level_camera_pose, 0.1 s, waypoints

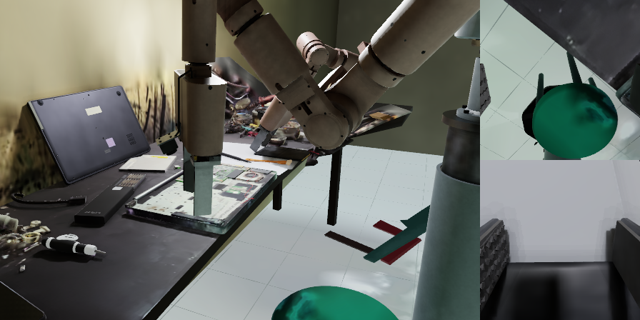R 62 340 1219, -47 85 25, 47 0 88, 59. L -67 243 580, -5 100 2, -29 -3 96, 82. Camera 364, 0 31 95, 100 0 0
R515585555453585525547500588059 L483561395495600502471497596082

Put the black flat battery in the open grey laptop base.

R519586553453585525547500588059
